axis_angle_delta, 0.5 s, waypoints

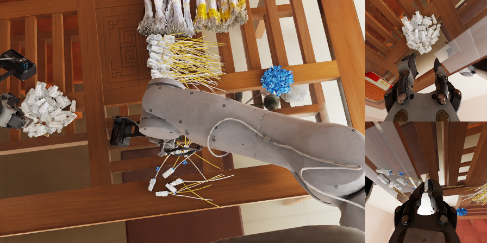R 436 47 30, 0 0 -100, 97 -23 0, 9. L 504 365 133, 16 -14 -98, -65 -76 0, 40. Camera 193 41 979, 29 -3 -96, -12 -99 0

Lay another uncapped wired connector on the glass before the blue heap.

right position: 0.0 -0.9 2.0; rotation: 0.35 -0.58 -0.74 0.4; gripper: 0.0
left position: 0.0 0.0 0.0; rotation: 0.45 0.77 0.46 0.1; gripper: 4.0
